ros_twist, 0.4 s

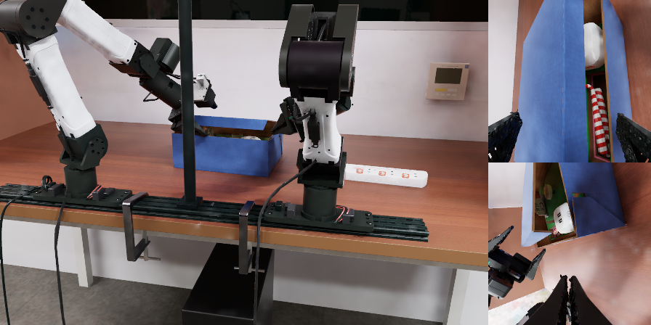R 205 -138 135, 46 73 -51, -26 -43 -86, 0. L 280 52 136, 47 -63 -62, -75 9 -66, 84. Camera -749 -257 367, 93 19 -31, 20 -98 1

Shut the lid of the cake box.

right_twist: {linear: {x: 0.000, y: 0.000, z: 0.000}, angular: {x: 0.00, y: 0.00, z: 0.00}}
right_gripper: {position: 0.000}
left_twist: {linear: {x: -0.040, y: 0.002, z: -0.036}, angular: {x: 0.01, y: 0.01, z: 0.09}}
left_gripper: {position: 0.085}
